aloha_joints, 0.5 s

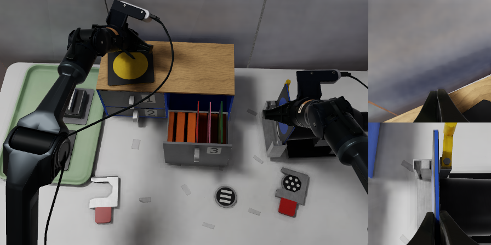R joints 9 91 -65 -8 36 12, 402 -245 188, 50 5 -86, 8 -100 -1, 4. L joints -10 137 -124 -14 38 20, 622 146 178, 66 -29 -69, -40 -92 1, 0. Camera -17 -7 956, 44 1 -90, 3 -100 0
[-0.182, 2.387, -2.169, -0.252, 0.656, 0.352, 0.00, 0.166, 1.593, -1.136, -0.141, 0.635, 0.206, 0.04]

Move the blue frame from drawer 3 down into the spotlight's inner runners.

[-0.182, 2.387, -2.169, -0.252, 0.656, 0.352, 0.00, 0.168, 1.631, -1.084, -0.172, 0.557, 0.243, 0.00]
